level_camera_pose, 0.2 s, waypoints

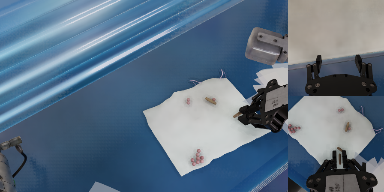R 177 545 358, -59 79 18, 28 -1 96, 11. L -248 444 311, -44 26 86, 89 0 46, 70. Camera 563, 0 81 59, 100 0 0
R544636340441579518528499596011 L438611328456526586589500546070

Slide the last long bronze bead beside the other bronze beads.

R542634341441579518528499596012
